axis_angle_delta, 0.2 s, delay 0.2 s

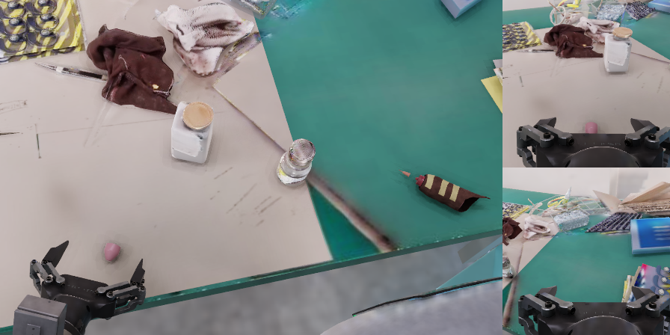R 300 -451 268, 74 33 -58, 38 -92 -3, 103. L 329 243 60, 74 -35 -57, -42 -91 0, 103. Camera 38 199 852, 43 -21 -88, -23 -97 12

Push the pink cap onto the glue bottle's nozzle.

left position: 1.2 -0.6 -4.6; rotation: 0.32 0.76 0.57 0.1
